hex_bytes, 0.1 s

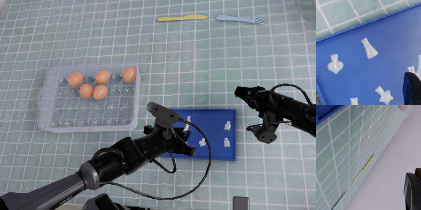R 59 733 335, -72 37 59, -50 -86 -7, 7. L -94 773 251, 45 77 44, 84 -19 -51, 15. Camera 863, -19 90 39, 98 21 0

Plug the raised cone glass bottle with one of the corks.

87484D87D7D08617EAFA280980180A800800800E54
